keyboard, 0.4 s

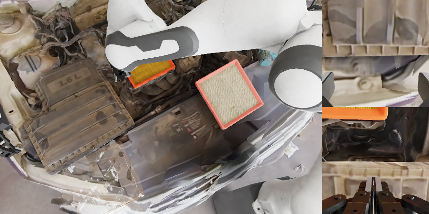R -156 753 450, -21 96 -15, 56 -1 -83, 1. L -468 748 219, 14 99 9, 56 -1 -83, 85. Camera 896, 0 92 40, 100 0 0

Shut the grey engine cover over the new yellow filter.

R> d1 f1 x1 L> f1 s2
